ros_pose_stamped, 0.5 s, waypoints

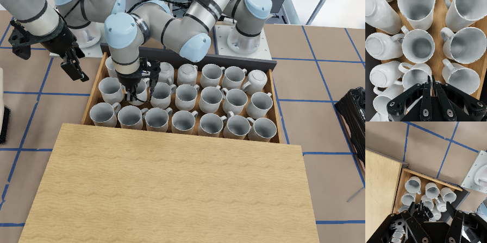R 389 -233 241, -11 21 -97, -96 -28 5, 87. L 384 -102 96, -6 0 -100, 100 -8 -6, 8. Camera 878 14 795, -49 7 -87, 2 100 7
right_pose: {position: {x: 0.3892, y: -0.2333, z: 0.2410}, orientation: {x: -0.792, y: 0.599, z: 0.110, w: 0.051}}
right_gripper: {position: 0.0873}
left_pose: {position: {x: 0.3838, y: -0.1021, z: 0.0961}, orientation: {x: -0.734, y: -0.679, z: 0.023, w: 0.018}}
left_gripper: {position: 0.0082}

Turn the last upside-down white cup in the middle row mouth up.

right_pose: {position: {x: 0.3889, y: -0.2332, z: 0.2408}, orientation: {x: -0.792, y: 0.599, z: 0.110, w: 0.051}}
right_gripper: {position: 0.0876}
left_pose: {position: {x: 0.3837, y: -0.1021, z: 0.0918}, orientation: {x: -0.734, y: -0.679, z: 0.023, w: 0.019}}
left_gripper: {position: 0.0232}
